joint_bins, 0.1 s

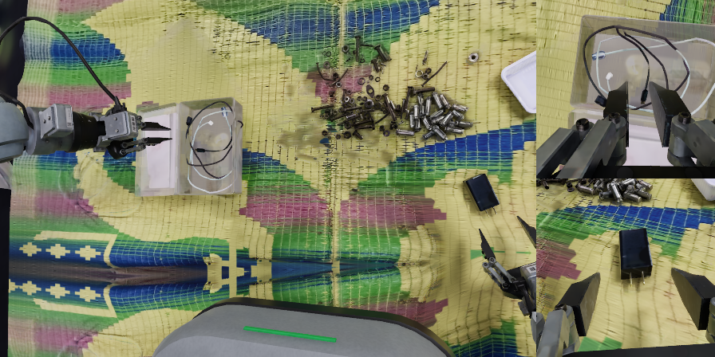R joints -108 54 27 81 23 24 -17, 214 -340 60, 76 31 -58, 37 -93 0, 63. L joints 139 52 -36 -92 -67 -15 15, 390 260 172, 7 -41 -91, -99 -15 -1, 18. Camera 284 -198 850, 2 34 -94, 0 -94 -34

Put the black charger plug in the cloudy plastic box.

136 129 125 121 126 128 125 156 128 128 128 128 128 128 128 44
